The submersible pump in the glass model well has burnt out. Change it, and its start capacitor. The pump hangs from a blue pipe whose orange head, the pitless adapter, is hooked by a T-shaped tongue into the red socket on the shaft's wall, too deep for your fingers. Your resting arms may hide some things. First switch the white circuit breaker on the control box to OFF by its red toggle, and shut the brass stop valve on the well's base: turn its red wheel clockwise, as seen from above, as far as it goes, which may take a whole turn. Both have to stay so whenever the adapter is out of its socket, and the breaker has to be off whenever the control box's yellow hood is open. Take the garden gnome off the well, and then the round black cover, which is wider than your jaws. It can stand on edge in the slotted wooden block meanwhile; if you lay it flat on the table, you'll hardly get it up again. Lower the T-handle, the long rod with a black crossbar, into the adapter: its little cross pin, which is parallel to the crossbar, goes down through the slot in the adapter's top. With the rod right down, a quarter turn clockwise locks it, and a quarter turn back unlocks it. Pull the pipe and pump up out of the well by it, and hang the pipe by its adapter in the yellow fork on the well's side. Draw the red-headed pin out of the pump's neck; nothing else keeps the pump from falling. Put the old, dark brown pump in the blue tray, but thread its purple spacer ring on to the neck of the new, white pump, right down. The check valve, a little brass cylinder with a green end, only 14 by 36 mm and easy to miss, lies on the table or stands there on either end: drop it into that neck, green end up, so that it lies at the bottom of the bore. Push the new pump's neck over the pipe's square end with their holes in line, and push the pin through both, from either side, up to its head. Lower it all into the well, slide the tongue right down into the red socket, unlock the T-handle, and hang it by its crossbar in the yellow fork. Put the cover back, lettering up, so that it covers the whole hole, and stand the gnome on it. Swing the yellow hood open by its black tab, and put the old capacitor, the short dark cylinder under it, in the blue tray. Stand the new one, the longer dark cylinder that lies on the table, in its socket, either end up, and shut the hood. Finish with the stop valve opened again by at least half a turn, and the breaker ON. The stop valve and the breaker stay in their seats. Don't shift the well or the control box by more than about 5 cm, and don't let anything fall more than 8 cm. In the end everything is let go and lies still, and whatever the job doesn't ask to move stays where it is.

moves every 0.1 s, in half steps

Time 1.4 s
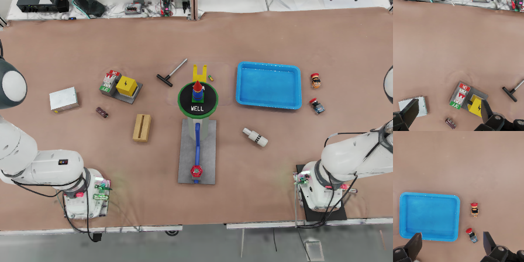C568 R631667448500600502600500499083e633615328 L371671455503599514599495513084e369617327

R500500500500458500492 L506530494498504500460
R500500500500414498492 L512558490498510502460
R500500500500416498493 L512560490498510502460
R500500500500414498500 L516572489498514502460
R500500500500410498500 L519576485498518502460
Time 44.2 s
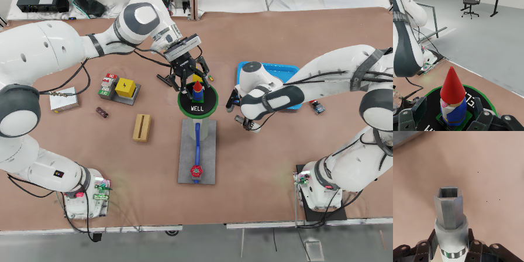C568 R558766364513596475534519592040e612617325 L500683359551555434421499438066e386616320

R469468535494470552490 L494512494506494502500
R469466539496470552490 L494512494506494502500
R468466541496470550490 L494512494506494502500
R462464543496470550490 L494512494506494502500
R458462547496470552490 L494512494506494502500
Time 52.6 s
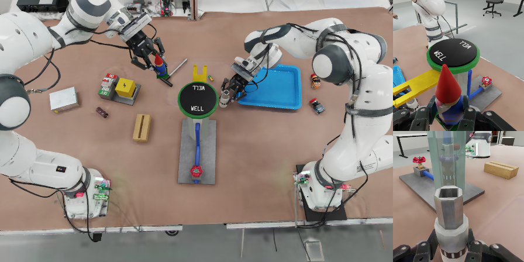C568 R528768397438545436428498569040e611649371 L465688386564555446435501424035e378615318

R514508493502494494490 L486578495502498506490
R512508490502494494490 L492580496502498506490
R510508490502494494490 L496590496504496506490
R510508492502494494490 L498572494
R512508492502496494490 L502574492
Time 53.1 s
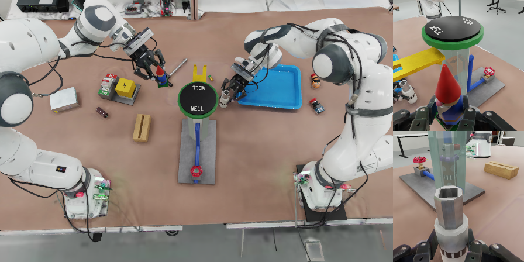C568 R528768397438545436428498569040e611649371 L464703386564556448437500422035e378616321

R512508492502496494490 L504574494502498502490
R512508492502496494490 L506584494502496500490
R512508492502496494490 L506566494
R512508492502496494490e512498502 L508570494500496500490
R510506492500496494490e514498503 L508574496500496500490
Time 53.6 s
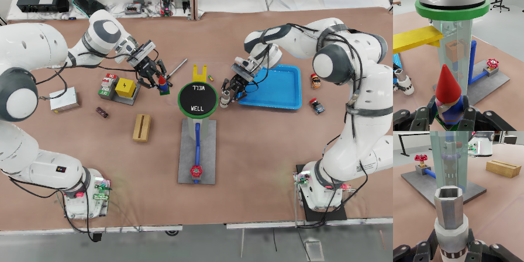C568 R529769397439546436426497568040e611649371 L464718385565557450440499420035e379617325

R506504494 L510582496502494500490
R506504494 L510564494
R506504496 L510568494500496500490
R504504496 L510572494500496500490
R504504494 L510582496502496500490
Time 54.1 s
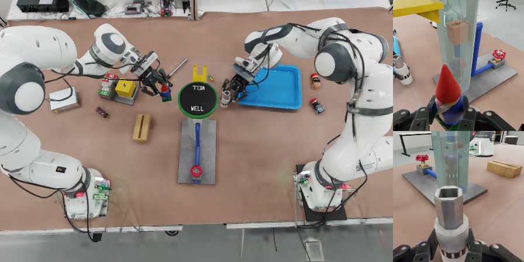C568 R529769397439546435426497567040e613649372 L464732385567557453443499418035e381620331

R504504496 L510564494
R504504496 L510568494502498500490
R504504496 L512572496502496498490
R504504496 L512582496
R504504496 L510564494
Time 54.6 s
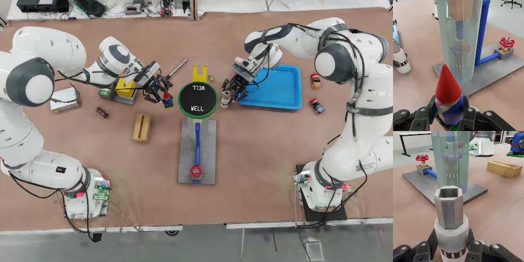C568 R530769397439546435426498567040e613649372 L465747385569557455446499416035e383624338

R504504496 L510568494500500500490
R504502496 L510572496
R504502498 L512576500502498498490
R504502498e512498502 L514562501
R502502498e512498502 L516554503
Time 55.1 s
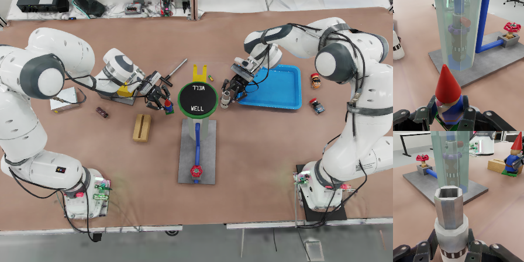C568 R530769397440547435426500567040e613649372 L464762384569558456447499415035e385630346

L516544505
L518536509
R502502498 L520532509
R502502496 L520526509
R502502496 L520520509
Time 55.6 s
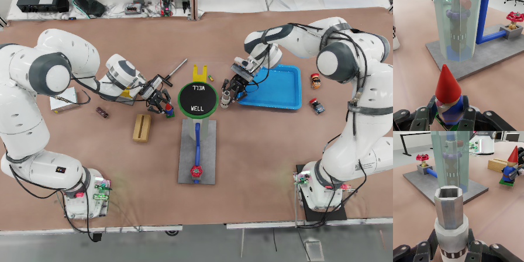C568 R530769397441547435426500567040e614649372 L464769383569558456447499415035e386634351

R502502496 L520516509
R502502496 L518514509
R502502496 L518514509
R502502496 L518514507
L518508507e493514516
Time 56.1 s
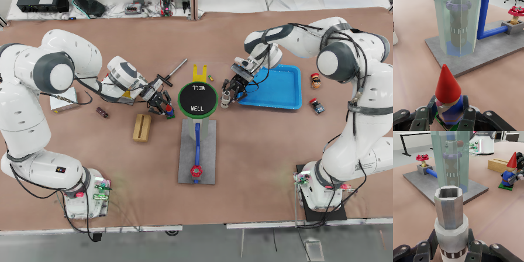C568 R530769397440547435426500567040e614649372 L464773384569557456447499415035e386636353

L518504507e493512514
L516502507
L512502506
L510502506
L510502508
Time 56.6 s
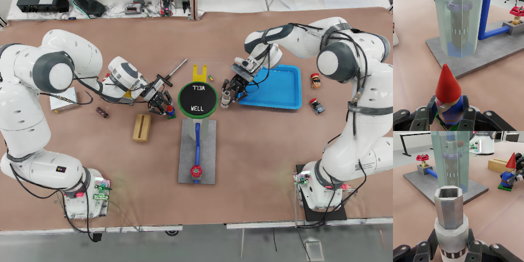C568 R530769397440547435426500567040e614649372 L465773384570557457448499415035e386637354

L508502506
L504502504
hold
hold
hold
R500502498502500500527 L500502502500504502526
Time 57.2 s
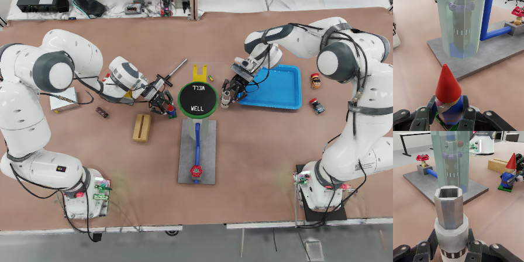C568 R530769397440547435426500567040e614649372 L466773384570557457448500415035e386637354

R500502498502500500527 L498502502500504502526
R500502498502500500527 L498502502500502502526
R500500500502500500521 L496502500500502502517
R496490506502500502509 L496500498500502502506
R494486512 L496498496
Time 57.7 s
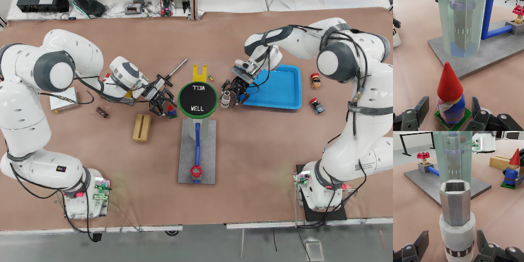C568 R531771395441547435426501568067e614649372 L466774385570557457447500415060e386638355

R494486512 L496498496
R494486512 L496498496
R494486512 L496498496
R494486512 L496498496
R494486512 L496498496
R494486512 L496498498
R511476528 L476480511
R530464545 L457462524
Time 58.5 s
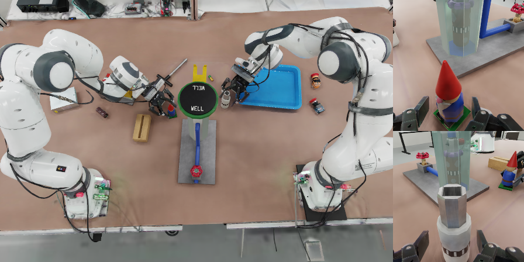C568 R531769397440548436426499568067e615648371 L465774385569558456446501416060e385637355

R536466545 L453456526
R556442548498504496500 L441422528488496502500
R568422549498506488500 L431392526480492503500
R565392524499516476500 L442370510468488507500
R558368500501524466500 L456360494460484509500
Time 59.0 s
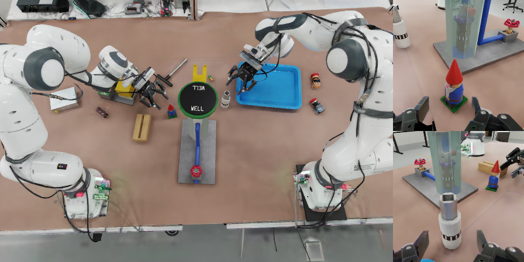C568 R538756408437550441431500573067e619641367 L456762391571554454449493414060e380634352

R553356470503530460500 L471362477454482510500
R550352450506532456500 L479366469452482512500
R546360440508536454500 L481372465450482512500
R540370433508538454500 L479372463450480512500
R531384423508540456500 L477372463450480512500
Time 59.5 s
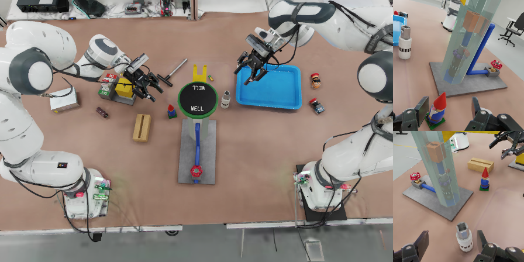C568 R543728403440566455449511585067e623620339 L453740389573542447460464416060e376627345

R523394417510540456500 L477370465450478510500
R513406404510538456500 L479368463450478510500
R506414394510538456500 L483368463450476508500
R496420384510538456500 L487366464448474508500
R490426380512540456500 L489364466448474506500
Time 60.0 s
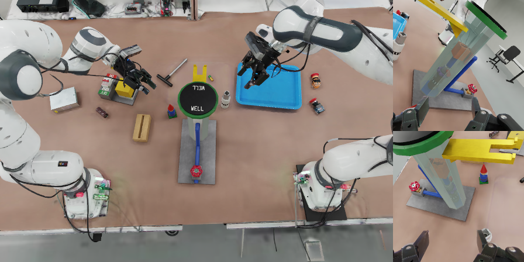C568 R541708385451582471473517595067e627612305 L449720385576531443472437428060e374622337

R488428377512540456500 L495370464450474506500
R488428379514540458500 L501374464450472506500
R492434394511536462500 L511392464454474506500
R495440408509532466500 L517408465460476505500
R499446418507530470500 L521418465464478503500
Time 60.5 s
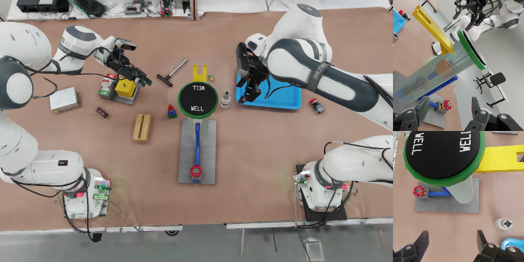C568 R536695364466593486498514599067e631616279 L450704382582520446484418446060e373618328

R504462448505522478500 L515436471472484501500
R498458450505522478500 L521442471472484501500
R490450446503522476500 L531442469470482501500
R484442437503524474500 L539442467466482501500
R464452445505528470500 L558444458462480503500
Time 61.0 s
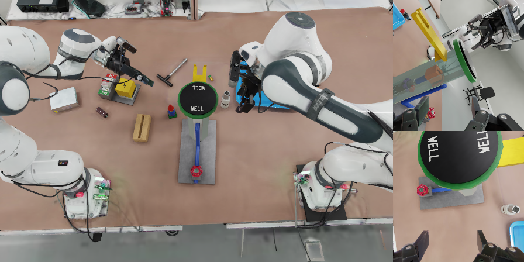C568 R533690352478597492513511599067e631620270 L454698379585512449490409460060e373616324

R449466458509534464500 L574448453456478504500
R436494490509534464500 L582458451458478506500
R431512516505530468500 L578470455462480507500
R431520532501524474500 L565476460468480507500
R439516538495518482500 L551476470476482505500
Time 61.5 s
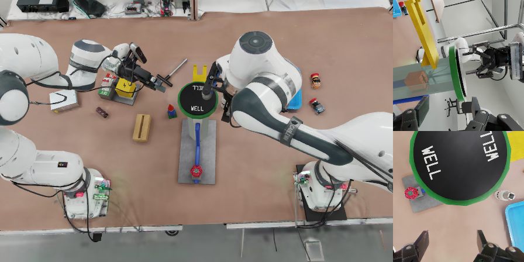C568 R524693348497600504532497595067e622621271 L467695372589504455495402483060e376615319

R453500530492512492500 L543478476478484505500
R465486523492508498500 L537476479480484503500
R475480517494504500500e496480556 L535476481482486503500
R484478511 L531476483486486503500
R486480509 L527476485488488502500
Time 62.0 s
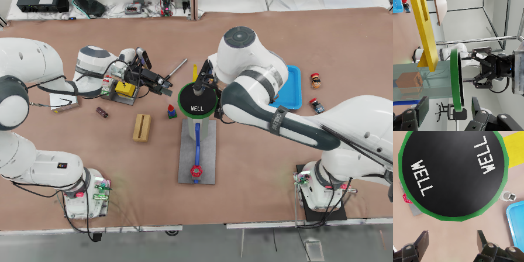C568 R521694350500600501535499594067e618618279 L474695370591501458498400493060e377614318

R488482508 L525476485488488502500
R488482506 L523476485488488502500
R488482506 L523476485488488502500
R488482506 L520476487490488502500
R488482506 L514476489494490502500
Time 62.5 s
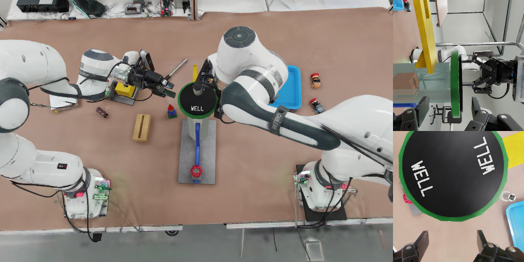C568 R520694351500600501535499594067e618618279 L477695369592500460499400499060e377614317

R488482506 L508476490496490502500
R490486504 L506474492496492502500
R492492500 L504474494496492502500
R496496498 L504476494496492500500
L504476492498492500500
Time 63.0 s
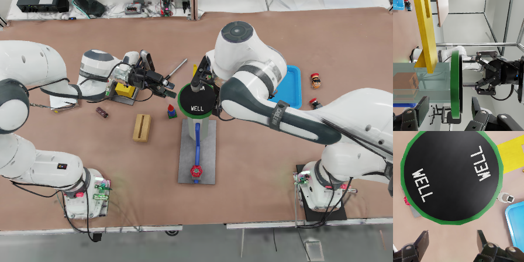C568 R519692352499600501536500593067e618617282 L477695368592500460500400499060e378614316

R502500496 L504476492498492500500
R504500496 L504476492498492500500
R504500496 L504476494498492500500
R504500496 L504476494498492500500
R504500496 L504476494498492500500
R504500496 L504476494498492500500
R502498496 L504476492498492500500
L502478492498492500500
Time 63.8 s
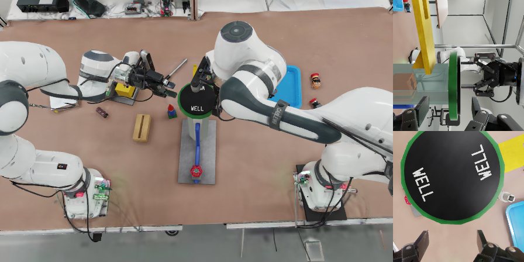C568 R519692351500600500536500593067e618617283 L478694368593499462499400500060e378614315

L500482492
L498486496
L498488500
L500490500
L500490502
L500490502
L500490502
L500490502
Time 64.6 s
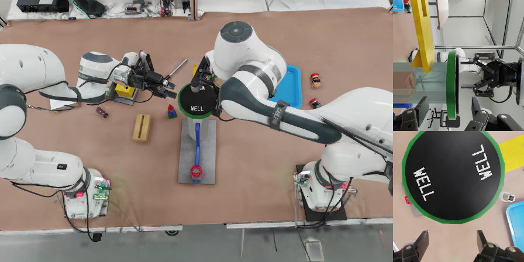C568 R519692351500600500536500593067e618617283 L478693368593499463500400500060e377613313

L500488502
L500490500
L498492498
L498494498
L498496498
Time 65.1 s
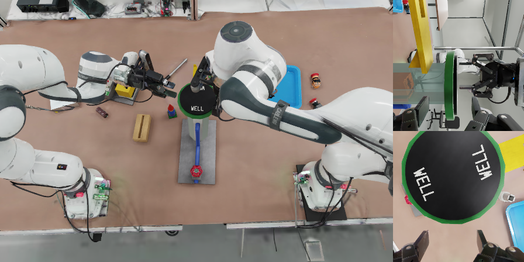C568 R519692351500600500536500593067e618617283 L478692368593499464499400501060e377613312

L500496500
L500496500
L500496500
hold
hold
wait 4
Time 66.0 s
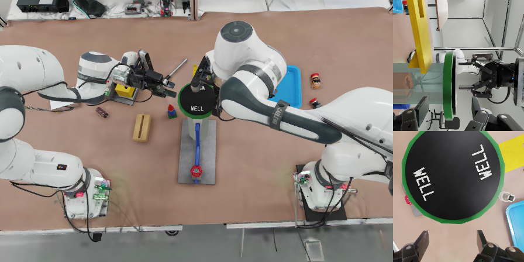C568 R519692351500600500536500593067e618617283 L478692368593499464499400501060e377613311

hold
hold
R500502500500500500460
R500502500500500500460
R500502500500500500460
R500502500500500500475
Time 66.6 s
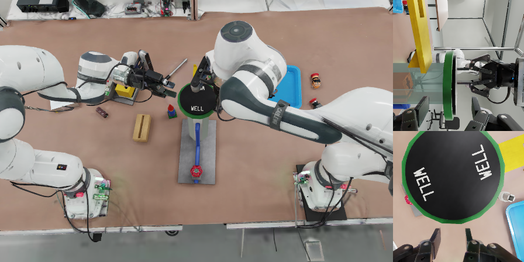C568 R519692351500600500536500593031e618617283 L478692368593499464499400501060e377613311

R500502500500500500490
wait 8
R496502504 L504496498
R492502506 L510492498
R488500508 L508494498
R484500509 L506494498
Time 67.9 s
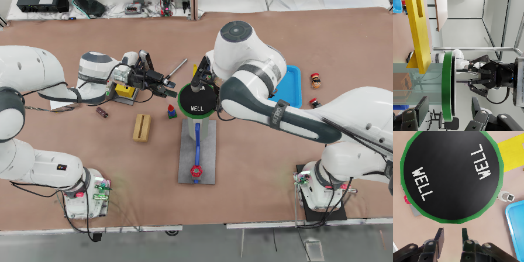C568 R519692352500600500536500593026e618616283 L479691367593499464499400501060e377613311

R474500511 L504496500
R466502513 L502496500
R459500517 L502496500
R457500520 L502496500
R457498520 L502496500
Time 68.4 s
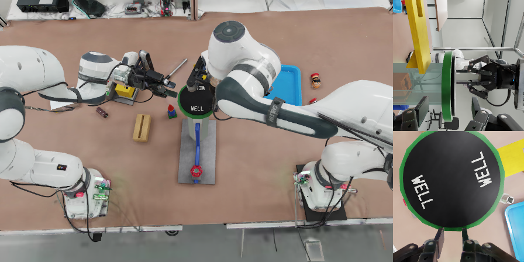C568 R516692353502600501536499593026e617616288 L479691367593499464499400501060e377613311

R455498520 L502496500
R457498518 L502496500
R457498516
R461498515
R463498515
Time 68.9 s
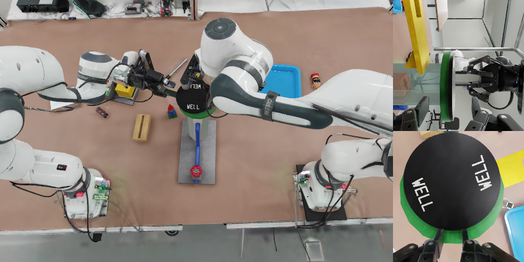C568 R512692354502600501536499593026e615615294 L479691367593499464499400501060e377613310

R463498515
R463498515
R470498511
R474498509
R480498507
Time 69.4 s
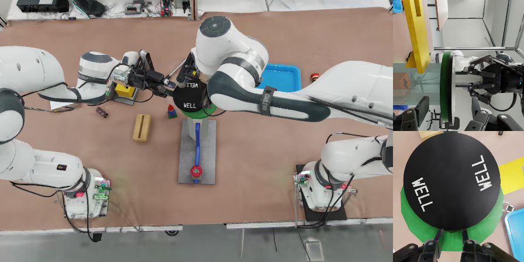C568 R509692356502600500536499593026e614614299 L479691367593499464499400501060e377613310

R482498507
R484498505
R484498505
R484498505
R484498505
R484498505
R484498505
R486498505
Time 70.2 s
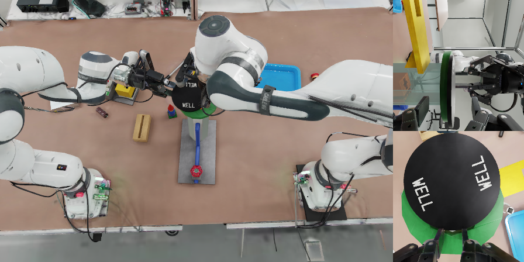C568 R508692356501600500536499593026e614614300 L479691367593499464499400501060e377613310

R492498504
R496498502
hold
hold
hold
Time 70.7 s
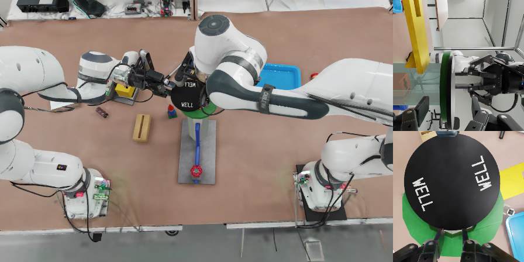C568 R507692356500600500536500593026e614614301 L479691367593499464499400500060e377613310

R512472498500500500516 L500502502500502500460
R528446497500500500516 L500502502500502502460
R532442497500500500515 L500502500500502502460
R552450514500504500500 L500502500500502500460
R565464530500506498500 L500504498500502500472
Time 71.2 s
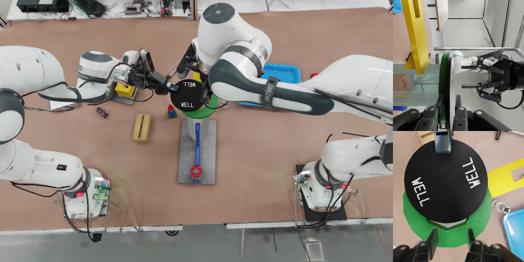C568 R510687359499600499538501593042e614614300 L479690368593500464500400500011e377613310

R578474545500508498500 L498504498500502500485
R582484553500510498500 L498502498500502500494
R584492557500510498500 L498500496500502500494
R584500557500510498500 L498500496500502498494
R569500535500506498500 L498498496
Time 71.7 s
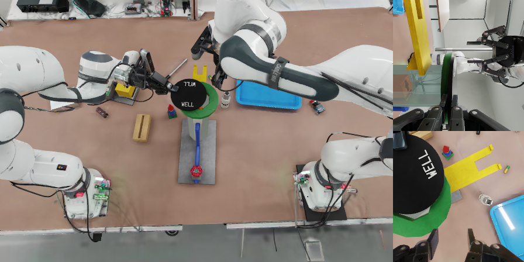C568 R520684373500600498545501590042e615614300 L480691368594500465501400500006e377613310

R569502537500508498500 L498498496
R571500541500508498500 L498498496
R578500551500510498500 L496498496
R569500537500506498500 L496498496
R551500516 L494476498500502500494
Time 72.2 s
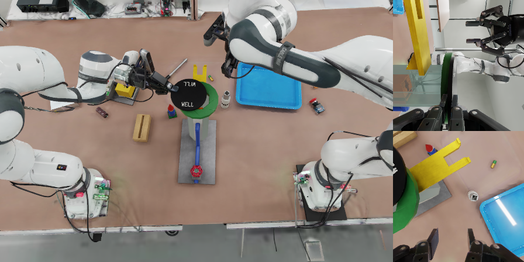C568 R529685383500600497550502586042e616614302 L480691368594500465501400500006e377613310

R534498495 L492452498
R525498485 L470436507502500512494
R523498483 L446426512503498524494
R523498483 L436434510507498528494
R523498483 L424438511509496534494
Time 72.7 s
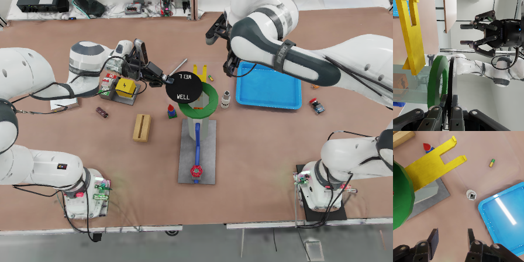C568 R530685384500600497550502586042e616614301 L475682372594509466509400501006e376612301

R521496485 L420442511511494536494
R515494487 L422448511509494536494
R510492490 L419448515509494538494
R504494494 L417446517509494540494
R500496496 L419450519509494538494
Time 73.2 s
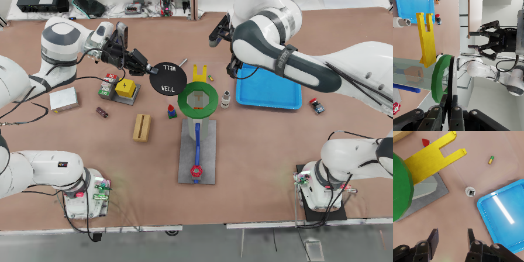C568 R533685382501600498550501587042e616614297 L461673376590531471532405498006e374612286

R498498498 L415454521510494542494
R496498498 L409460519510494546494
R496498498 L428470511507496536494
R496498498 L432494502507496538494
R496498498 L430522489508496542494
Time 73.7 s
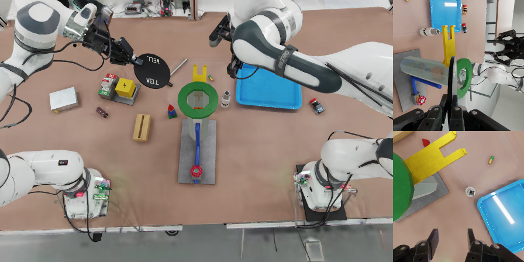C568 R533685382501600498550501587042e616614297 L449669380581555477555417495006e375614279

R496500498 L437554478508496544494
L445570472510496544494
L455580468511496540494
L455590462511496540494
L453596460511496538494
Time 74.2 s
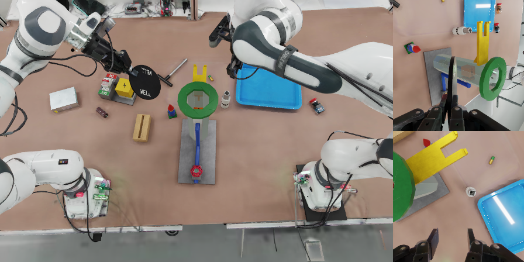C568 R533685382501600498550501587042e616614297 L442682377565574481574433493006e378615273

L451596460511496540494
L457568468509496528494
L457566468511496530494
L453570468511496532494
L451582466513496538494
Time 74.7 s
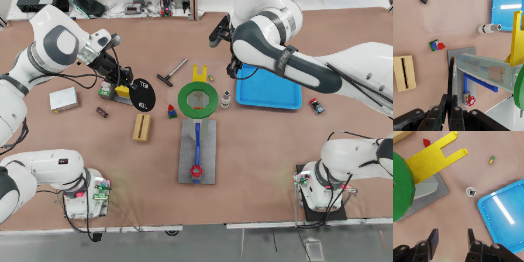C568 R533685382501600498550501587042e616614297 L438697372550585486585448492006e381618266

L451590464513496540494
L449592464513496540494
L447592464513496540494
L449592470514498543494
L451592474514498543494e513524460
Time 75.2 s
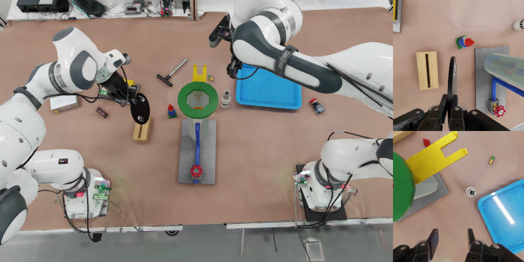C568 R533685382501600498550501587042e616614297 L434715366530595491595470492006e384621260

L455584480513498540494e513518470
L460558487511500530494
L468546491509500526494
L474540495509502522494
L476538497507502522494
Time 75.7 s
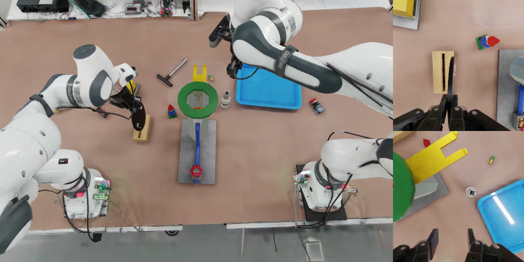C568 R533685382501600498550501587042e616614297 L431727364514599496599486493006e387623259

L478534499505502520494
L478530501505502518494
L480524503503504516494
L482522503501504514494
L484520503502504512494
